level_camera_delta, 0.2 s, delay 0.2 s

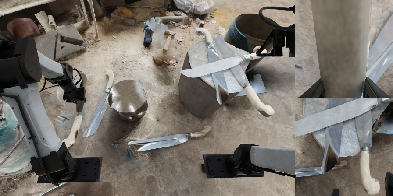R 384 266 307, -2 89 45, 100 1 2, 98. L -361 708 371, -1 100 -1, 99 1 15, 45. Camera 820, 3 87 49, 100 -3 0

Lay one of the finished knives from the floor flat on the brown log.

L541465494501517498455
